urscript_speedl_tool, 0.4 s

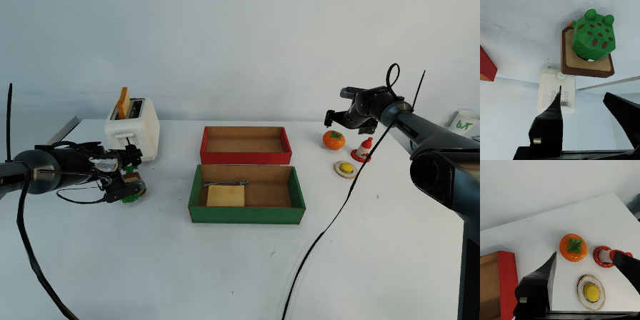R 375 389 598, 20 77 61, 95 1 -32, 99. L -330 386 400, -35 64 68, -88 3 -48, 77. Camera 512, 1 68 73, 100 -2 0

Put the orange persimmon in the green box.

speedl(in_tool([0.020, -0.004, 0.056, -0.10, 0.11, 0.14]), a=5) # right
rq_move(0) # right
speedl(in_tool([0.000, 0.000, 0.000, 0.00, 0.00, 0.00]), a=5) # left
rq_move(56) # left
